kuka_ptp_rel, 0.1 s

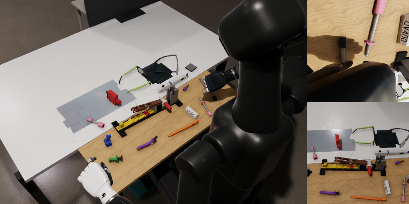R joints -70 -71 108 -21 -54 8 -9, 384 -235 53, 29 2 -96, 14 99 6, 21, tips -31 87 169, -32 132 176, -33 99 117, -52 101 114, -69 103 109. L joints 24 26 42 -36 15 0 -22, 277 396 164, 78 -39 -49, 63 45 64, 20, tips -7 90 173, -7 133 184, 6 98 122, 25 101 123, 44 103 122. Camera -267 552 1054, 55 -39 -74, -58 -81 0

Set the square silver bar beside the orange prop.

R: PTP_REL {A1 0.67, A2 -0.44, A3 0.11, A4 0.06, A5 0.31, A6 0.64, A7 0.27}
R: GRIP(27.5)
L: GRIP(25.0)
